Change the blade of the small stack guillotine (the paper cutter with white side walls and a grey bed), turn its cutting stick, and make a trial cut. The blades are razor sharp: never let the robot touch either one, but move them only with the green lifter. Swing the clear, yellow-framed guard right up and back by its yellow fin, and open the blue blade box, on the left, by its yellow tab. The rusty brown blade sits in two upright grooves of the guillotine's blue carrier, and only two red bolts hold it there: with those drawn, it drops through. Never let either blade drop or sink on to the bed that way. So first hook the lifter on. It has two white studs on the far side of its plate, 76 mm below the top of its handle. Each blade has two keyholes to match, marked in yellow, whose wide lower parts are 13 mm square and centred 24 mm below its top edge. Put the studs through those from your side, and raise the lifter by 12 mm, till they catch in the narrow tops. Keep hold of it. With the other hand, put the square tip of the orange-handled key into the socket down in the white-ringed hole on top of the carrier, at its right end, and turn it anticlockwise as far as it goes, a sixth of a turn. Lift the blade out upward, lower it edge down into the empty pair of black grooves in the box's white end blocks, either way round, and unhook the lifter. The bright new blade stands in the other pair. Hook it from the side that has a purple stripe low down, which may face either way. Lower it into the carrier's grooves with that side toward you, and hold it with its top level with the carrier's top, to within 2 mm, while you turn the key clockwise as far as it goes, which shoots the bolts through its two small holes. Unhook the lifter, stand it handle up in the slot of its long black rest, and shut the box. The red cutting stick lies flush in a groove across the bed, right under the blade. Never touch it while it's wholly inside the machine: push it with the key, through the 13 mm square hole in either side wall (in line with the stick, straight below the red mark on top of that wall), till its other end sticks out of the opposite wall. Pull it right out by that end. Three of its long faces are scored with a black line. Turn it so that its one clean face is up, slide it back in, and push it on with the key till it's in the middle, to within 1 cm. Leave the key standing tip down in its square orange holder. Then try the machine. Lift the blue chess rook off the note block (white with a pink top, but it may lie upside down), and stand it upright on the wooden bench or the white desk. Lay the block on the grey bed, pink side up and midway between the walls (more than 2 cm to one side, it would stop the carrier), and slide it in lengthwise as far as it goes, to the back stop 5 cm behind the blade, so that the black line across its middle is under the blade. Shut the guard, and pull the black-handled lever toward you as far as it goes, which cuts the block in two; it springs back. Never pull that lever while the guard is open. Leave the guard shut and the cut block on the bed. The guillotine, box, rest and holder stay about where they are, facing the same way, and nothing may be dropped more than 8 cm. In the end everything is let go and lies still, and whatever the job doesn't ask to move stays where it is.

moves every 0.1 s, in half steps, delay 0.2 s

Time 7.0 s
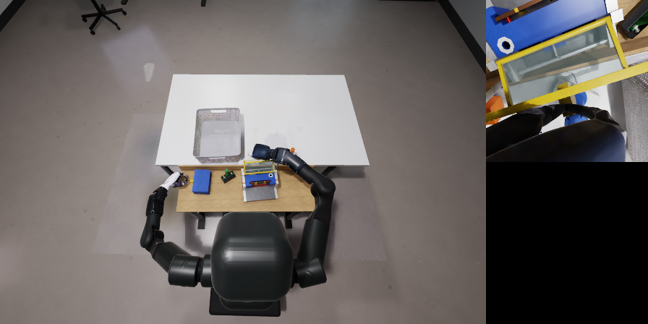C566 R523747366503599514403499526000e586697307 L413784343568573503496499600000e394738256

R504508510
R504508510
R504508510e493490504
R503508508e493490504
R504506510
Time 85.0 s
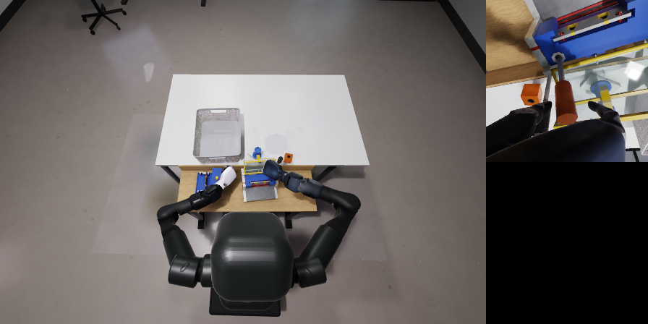C566 R537739345513588545403501525024e611701290 L476770351467565568588496547021e410734282

R510504501499500501483e508486497 L500506500e503514489
R516502504499500499483 L499504499
R518504504499500499483 L499504499
R521506504
R521506504 L500504497
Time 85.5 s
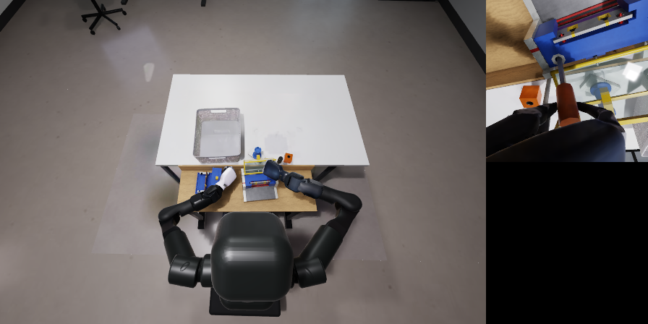C566 R538739345511589545403500524020e612700290 L476771352467565568588496547021e411736280

R517506503
R510506501
R507504501
R506506500
R506506500
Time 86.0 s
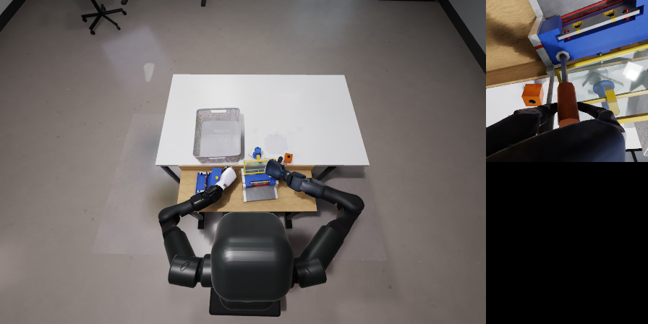C566 R540739345511589545403500524020e613699289 L476771351467565568588496547021e411736280

R506504500
R506504500
R503504500
R503504500
R501504499
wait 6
R503500506492504503490
R504498513486508506490 L500502500
R503498511492518503490 L500502500499500499523
R499498504499524499490 L499502501500500500523
R490498496501522501490 L506476486499498499474
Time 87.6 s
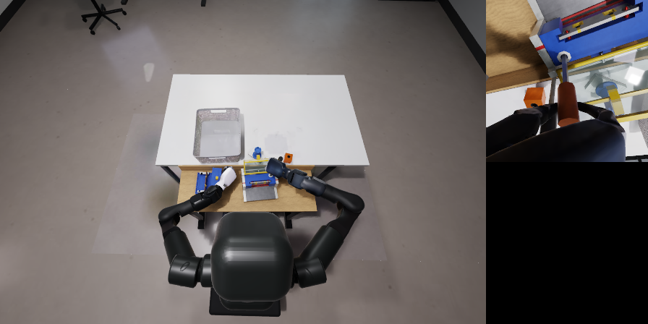C566 R543739348515591538406501534019e612699290 L476771351466566568588496547028e411736280

R487500493500520503490 L513446473499498496464
R487500496500514503490 L514446475500500497490
R487498496500514503490 L497468492492490489500
R490498496500518503490 L487484499482482479500
R489498497500520503490 L482486501480476474500
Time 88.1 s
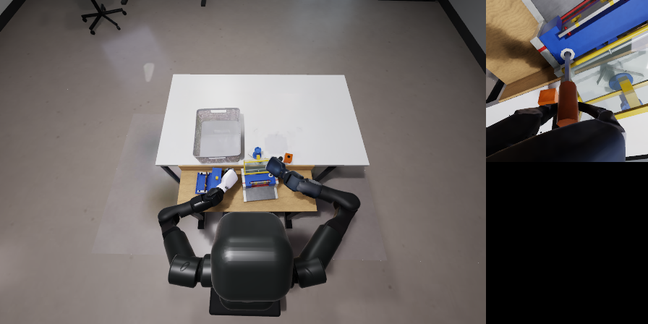C566 R543739347521591535413501550019e609702291 L478766346468572561585495552000e410737280

R489498497500518503490e476538507 L479488499480476474500
R487498496500510503490e482540501 L479490499477478474500
R484502496 L477490497476478476500e503518483
R486500497 L475488500477478477500e506520483
R487498499 L479492496475478474500
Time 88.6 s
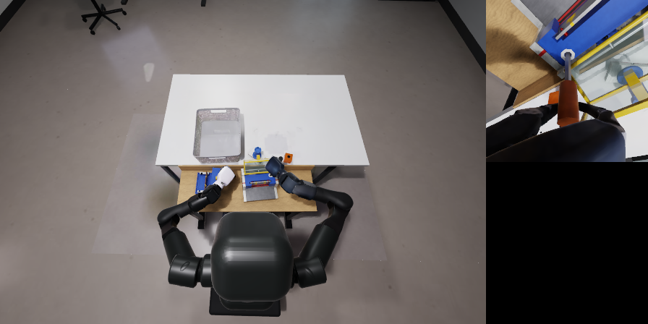C566 R543739347525591533420501559018e606707293 L473764345474588540573491568000e410738278

R489496500501498504494e494518497 L482492493473478476500
R490492501e494520497 L480488497476478479500
R492496500 L487488501487488487500
R500500500 L500500500500500500500
R500500500500500500500 L500500500500500500500
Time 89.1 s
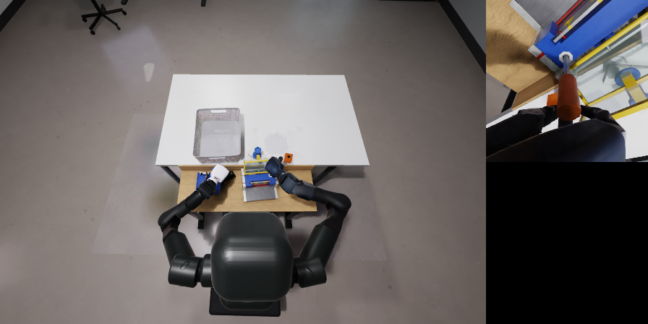C566 R542740347524592532419501559000e605709292 L470763342486597518560494579000e410740276

hold
L497494503
L497494503
L497494503
L497496503
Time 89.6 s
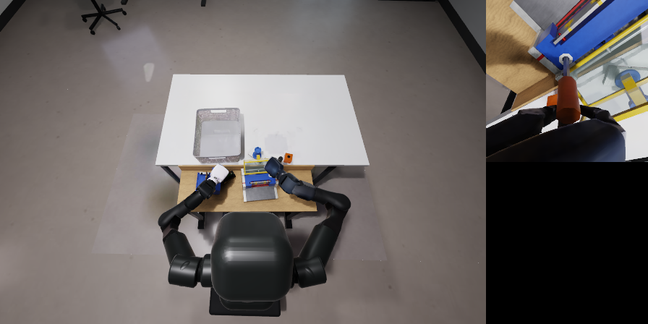C566 R542740346524592532419501559000e605710292 L471764342486598517561494579000e411740276

hold
hold
hold
hold
hold
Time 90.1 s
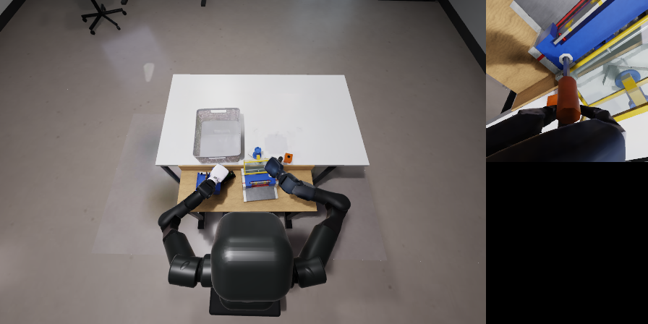C566 R542740346524592532419501559000e605710292 L470764342487598517561494579000e411740276

R500500500500500500540 L494504497490492490500
R500500500500500500540 L489508494480484480500
R493498493509498492533 L480512494476478479500
R486496486518494484516 L480518491475478477500e518530476
R472498477518490484508 L472514494484484487500e513530473
R470496476518490484500e476528504 L469514494493492493500
R479498484510494493460e482526501 L452506497497494500500
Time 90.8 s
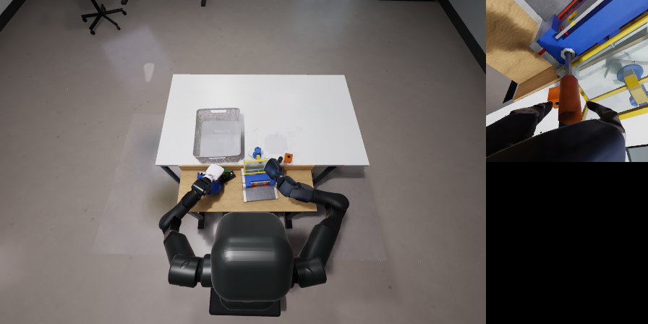C566 R541739345533585542418503557043e603711293 L467764341503600501548498588000e410742273

R483508486500494500460 L434500496499492504500
R501504501493498507478 L422502496497490508500
R507500510487498513485 L424502497497490506500
R514500514486500511485 L428504498499492504500e473494473
R520498517487500510485 L426508500500492506500e475496472
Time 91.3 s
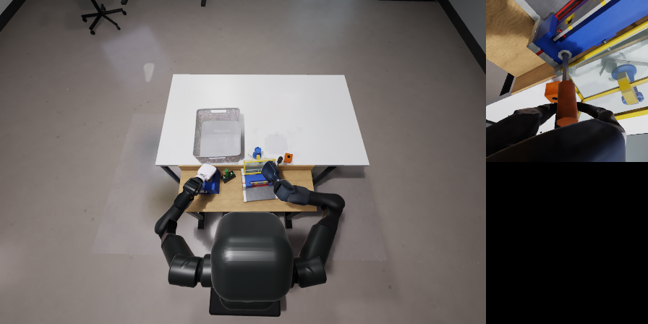C566 R539739344529586543416501555019e602713292 L453763341502600500543499590000e405741268

R514500511493500507490 L429514500499490504500
R513498507 L431520498500490503500
R507500501 L432526500500490503500
R504500501 L435534497499492504500
R504500501 L441542497499492504500
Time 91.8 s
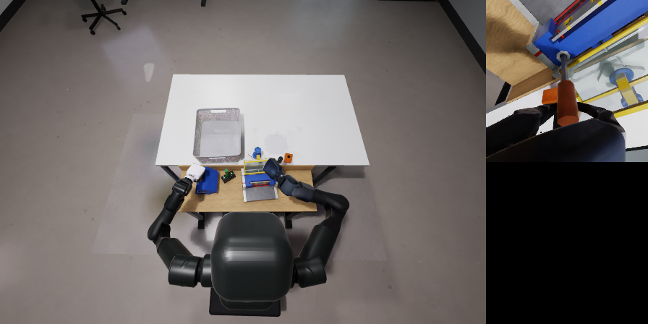C566 R540739346525589539416500554018e604712292 L437766342500600502536498593000e399740262

R504500501 L445548496499492504500
R504500501 L449554494499492504500
L455560494497492506500
L467552493497494506500
L480540494
